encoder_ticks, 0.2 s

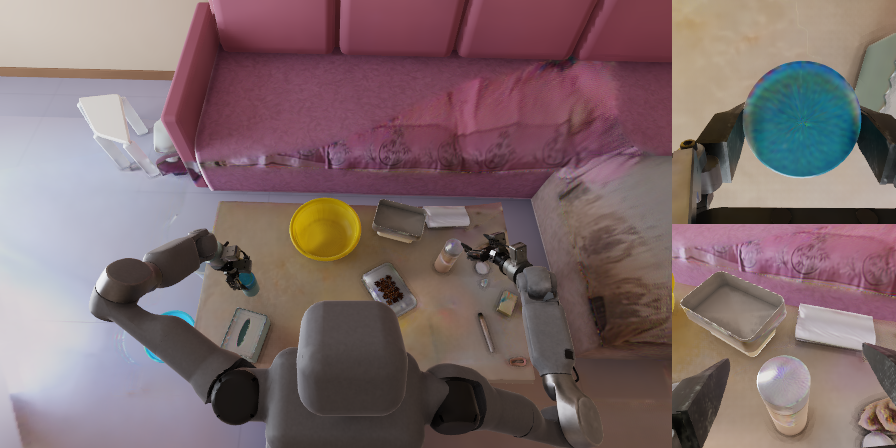R joints -77 28 45 93 45 -29 -30, 543 -451 311, 75 31 -58, 40 -92 3, 88. L joints 136 36 -62 -83 -42 -5 43, 429 346 160, -1 -32 -95, -100 2 1, 63. Camera -83 28 1523, 49 0 -87, 2 -100 1
1175,2363,2565,3104,2560,1721,1706,88,3600,2455,1346,1106,1575,1986,2540,63

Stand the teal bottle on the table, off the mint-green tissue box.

1175,2363,2565,3104,2560,1721,1706,88,3639,2481,1336,1152,1570,1964,2529,45
